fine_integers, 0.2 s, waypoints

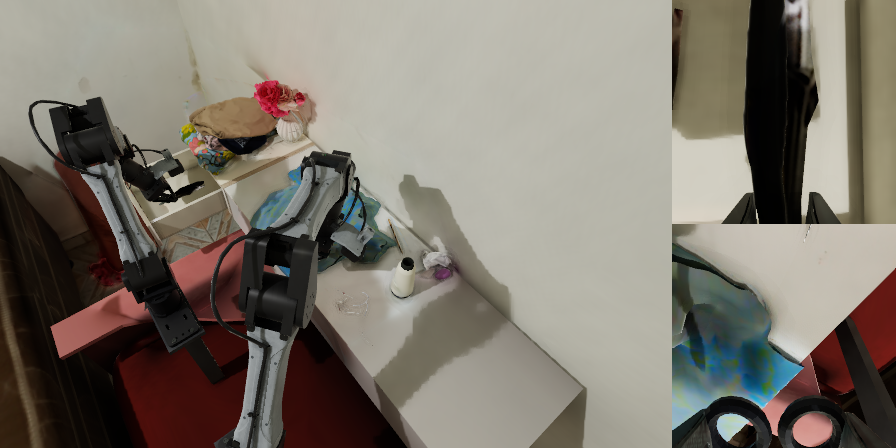R 321 81 222, -13 13 -98, -82 -57 3, 51. L 143 582 84, 46 -4 -89, 0 -100 5, 22. Camera 47 -360 935, 38 51 -77, 80 -60 0
32061,8079,22194,-27167,14349,2738,5083,14288,58185,8356,30054,238,7255,2165

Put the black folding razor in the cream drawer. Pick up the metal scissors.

32468,7866,22600,-27031,14409,2560,942,14601,58981,5116,30104,7,7918,0
